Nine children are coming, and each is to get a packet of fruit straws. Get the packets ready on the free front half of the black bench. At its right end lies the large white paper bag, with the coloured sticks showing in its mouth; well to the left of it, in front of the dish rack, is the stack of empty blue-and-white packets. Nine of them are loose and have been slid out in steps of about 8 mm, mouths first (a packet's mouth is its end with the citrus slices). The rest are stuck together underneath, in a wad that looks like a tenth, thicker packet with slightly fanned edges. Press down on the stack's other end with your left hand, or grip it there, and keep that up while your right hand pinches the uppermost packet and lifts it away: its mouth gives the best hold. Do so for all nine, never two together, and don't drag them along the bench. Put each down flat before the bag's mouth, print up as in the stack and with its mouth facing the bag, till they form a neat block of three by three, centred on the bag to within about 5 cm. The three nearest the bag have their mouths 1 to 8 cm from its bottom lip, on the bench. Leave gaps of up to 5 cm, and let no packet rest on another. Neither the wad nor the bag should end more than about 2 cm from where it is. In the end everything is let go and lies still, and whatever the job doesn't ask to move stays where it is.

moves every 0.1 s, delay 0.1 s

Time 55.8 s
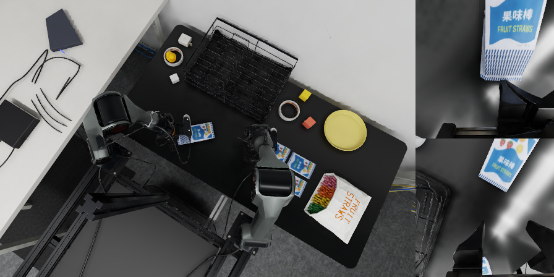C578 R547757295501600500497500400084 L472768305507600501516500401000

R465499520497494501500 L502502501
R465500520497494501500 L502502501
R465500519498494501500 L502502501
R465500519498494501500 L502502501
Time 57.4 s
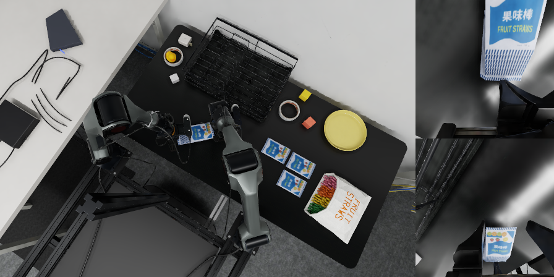C578 R517760314501600499517499401084 L472768305507600501516500401000

R491503499 L502502501
R493502498 L502502501
R496501498 L502502501
R498500497 L502502501
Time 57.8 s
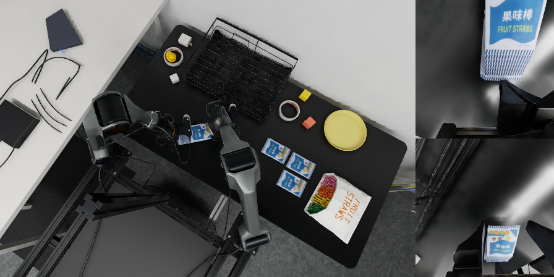C578 R515761314501600499517499401084 L472768305507600501516500401000

R499500497 L502502501
R499499497 L502502501
R499499497 L502502500
R499500497 L502502500
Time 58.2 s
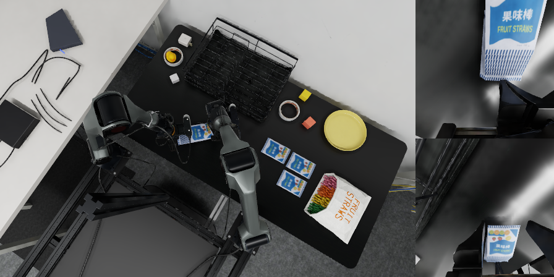C578 R515761314501600499517499401084 L472768305507600501516500401000

L502502501
L502502501
L502502501
L502502501
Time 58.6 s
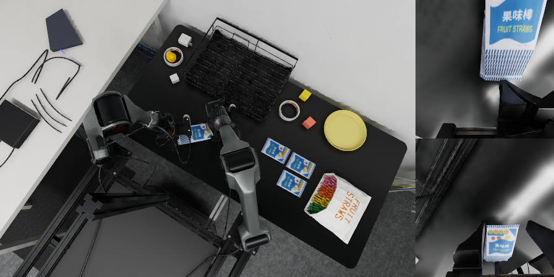C578 R515761313501600498516498401084 L472768305507600501516500401000

L502502501
R499503500 L502502501
R498506500501499500500 L502502500
R496508501 L502502500
R496508501 L502502501
R497509501 L502502501
R498509502 L502502501
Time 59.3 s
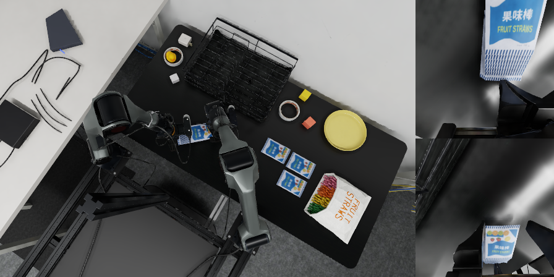C578 R514763313501600497517497402084 L472768305507600501516500401000

R499507501 L502502501
R499504501 L502502501
R499502501 L502502501
R500502501 L502502500
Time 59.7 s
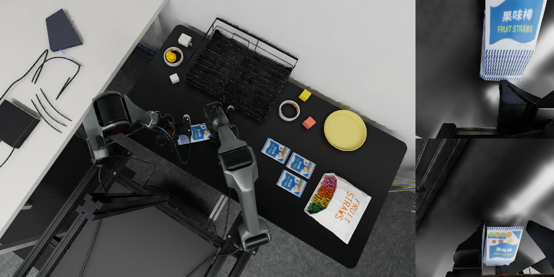C578 R513765313501600498517498401084 L472768305507600501516500401000

R500502501 L502502500
R500502501 L502502501
L502502501
L502502501
L502502501
L502502501
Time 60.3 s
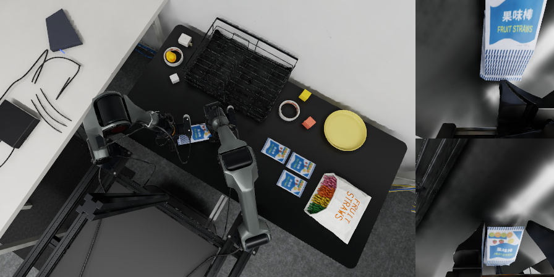C578 R513765313501600498517498401084 L472768305507600501516500401000

L502502500
L502502500
L502502501
R500500500500500501482 L502502501
R500500500500500501482 L502502501
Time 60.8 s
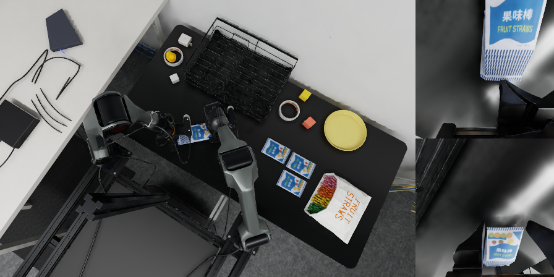C578 R513765313501600498517498401076 L472768305507600501516500401000

R500500500500500500491 L502502501
R500499500500500500495 L502502501
R500499500500500500495 L502502501
R500500500501500500495 L502502501
R500495500501500500505 L502502500
R501491499 L502502500
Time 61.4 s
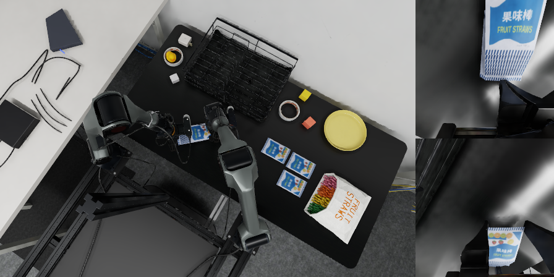C578 R513765313501600498517498401072 L472768305507600501516500401000

R503483498 L502502501
R505475498 L502502501
R504478498 L502502501
R503486498 L502502501
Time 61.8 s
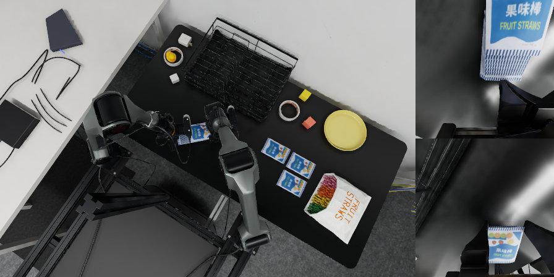C578 R513761313500600500517500401072 L472768305507600501516500401000

R503493498 L502502501
R503495498 L502502501
R503495499 L502502500
R503495499 L502502500
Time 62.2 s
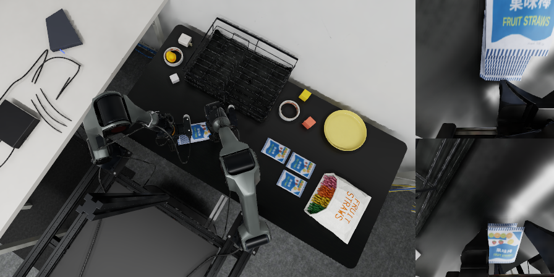C578 R513760313500600500517500401072 L472768305507600501516500401000

R503495499 L502502501
R502496501 L502502501
R501498501 L502502501
L502502501
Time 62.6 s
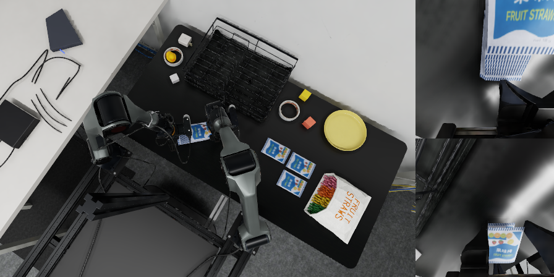C578 R514759312500600499517499401072 L472768305507600501516500401000

L502502501
L502502500
R511500493500503500500 L502502500
R522501485500506500500 L502502501
R530502480500509500500 L502502501
R533502479501511501500 L502502501
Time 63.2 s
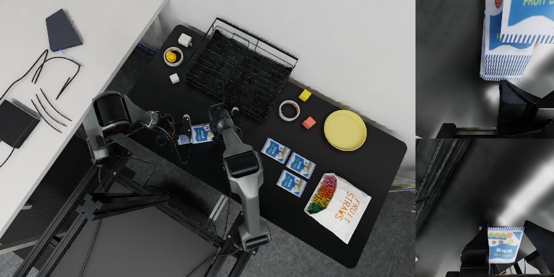C578 R520759307501600496513496401072 L472768305507600501516500401000

R533502480502511501500 L502502501
R533501480502512501500 L502502501
R533502480502512500500 L502502501
R533502480502512500500 L502502500
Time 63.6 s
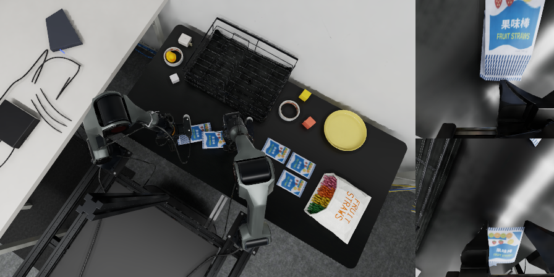C578 R532758300501600497501497400072 L472768305507600501516500401000

R534502479502512500500 L502502500
R534502479502511501500 L502502501
R534502479502511500500 L502502501
R534502479502511500500 L502502501
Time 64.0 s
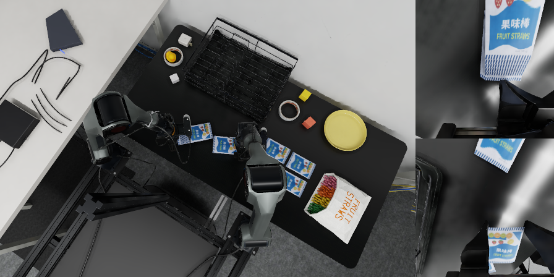C578 R544759291500600497488497401072 L472768305507600501516500401000

R534502479502510500500 L502502501
R534502479502510500500 L502502501
R534502479501510500500 L502502501
R534502478501510500500 L502502501
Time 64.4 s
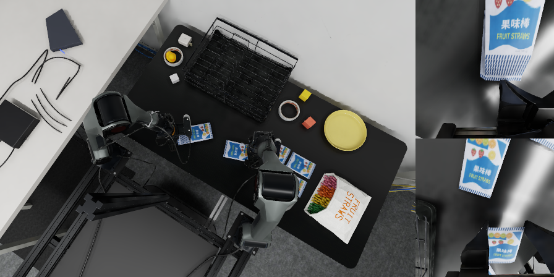C578 R554759284500600497477497403072 L472768305507600501516500401000

R534502478501510500500 L502502500
R534503478501510500500 L502502500
R534503478502510500500 L502502501
R534503478502510500500 L502502501
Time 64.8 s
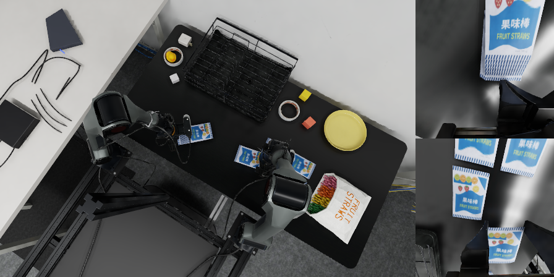C578 R567759275499600496464496407072 L472768305507600501516500401000

R534504478501509500500 L502502501
R531505480501509499500 L502502501
R522504486501506499500 L502502501
R516509490501505499500 L502502501
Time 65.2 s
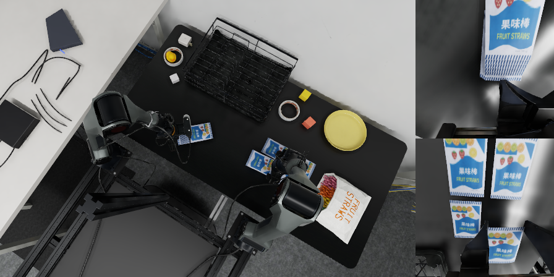C578 R577760268498600497453496412072 L472768305507600501516500401000

R513512492501503499500 L502502501
R512514493501503500500 L502502500
R510515492 L502502500
R507513493 L502502501
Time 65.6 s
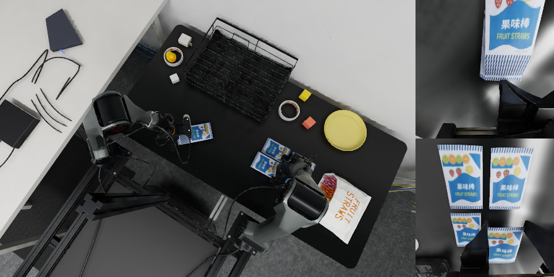C578 R581761266499600498450498413072 L472768305507600501516500401000

R503513496 L502502501
R501514497 L502502501
R500514498 L502502501
R500514498 L502502501
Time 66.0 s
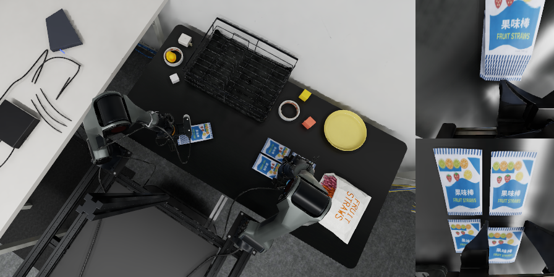C578 R583765265498600498450498413072 L472768305507600501516500401000

R499513498 L502502501
R499510498500501500507 L502502500
R499508498 L502502500
R499506498 L502502501
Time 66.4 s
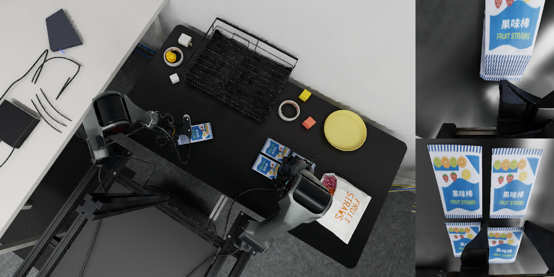C578 R583767265499600499450498413072 L472768305507600501516500401000

R499505498 L502502501
R499505498 L502502501
R499505498499501500514 L502502501
R499504498499501500513 L502502501
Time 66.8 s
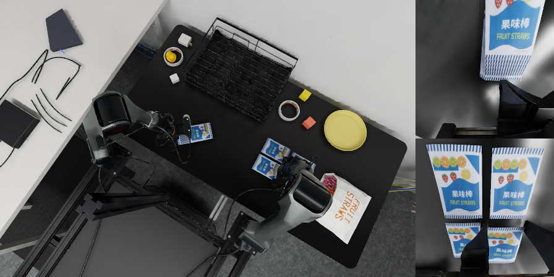C578 R583767265499600499450498413074 L472768305507600501516500401000

R499503499500500500507 L502502501
L502502500
L502502500
L502502501
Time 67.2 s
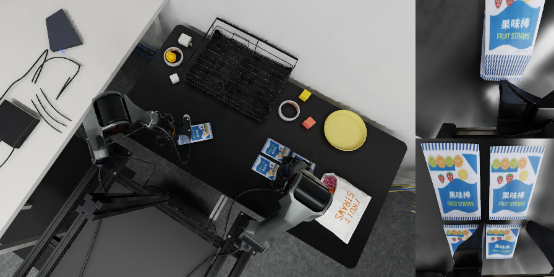C578 R582768265499600499449498414084 L472768305507600501516500401000

L502502501
L502502501
L502502501
L502502501
L502502501
L502502501
L502502500
L502502500
R497489502 L502502501
R495477504500498500500 L502502501
R486472511500495500500 L502502501
R478473516499492500500 L502502501
R472480522500491500500 L502502501
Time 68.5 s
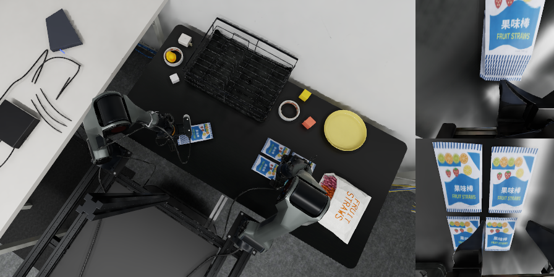C578 R579762267498600498455497411084 L472768305507600501516500401000

R471485526501492500500 L502502501
R470489528501493500500 L502502501
R469491528501493500500 L502502500
R469492528501493500500 L502502500
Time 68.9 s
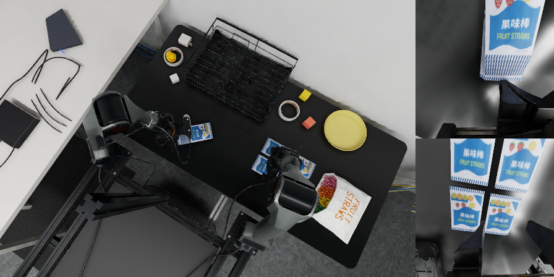C578 R570760273499600498465497406084 L472768305507600501516500401000

R468494527501493500500 L502502501
R468496527500493500500 L502502501
R467497526500493500500 L502502501
R467497526499493500500 L502502501
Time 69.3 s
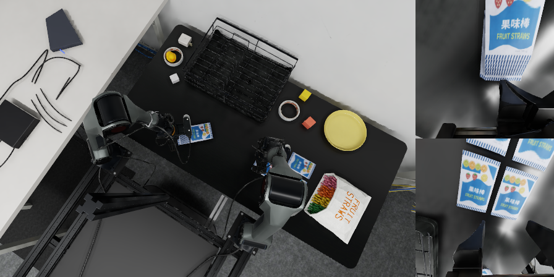C578 R558759283500600499477499403084 L472768305507600501516500401000

R467497526499493500500 L502502501
R467496525499493500500 L502502501
R467496525500492500500 L502502500
R467496525500492500500 L502502500
